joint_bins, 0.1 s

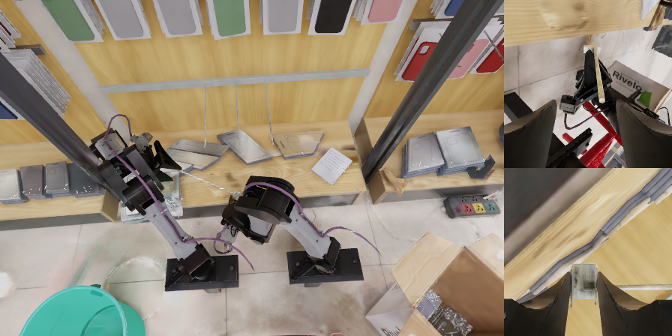R joints 62 129 31 55 21 -104, 261 96 226, 64 42 -64, 14 75 64, 26. L joints 37 122 91 -76 45 23, 313 289 377, 25 -68 -68, 25 -64 73, 60. Camera -180 24 1282, 48 0 -88, -5 -100 -2

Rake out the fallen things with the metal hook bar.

128 128 128 128 128 128 0 127 126 124 132 128 126 175
